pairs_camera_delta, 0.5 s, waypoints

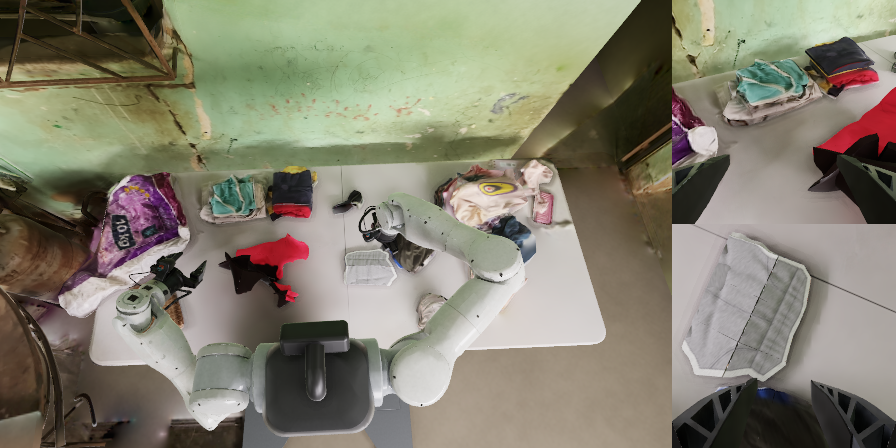R 153 57 1265, -8 38 92, -42 -85 32, 39. L -453 114 1174, 28 -46 84, 94 33 -13, 80. Camera 1321, -1 -37 -93

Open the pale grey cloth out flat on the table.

R: position x=-39 y=+35 z=+92 rotation rx=-0.3 ry=+13.9 rz=+22.2 grip=-1
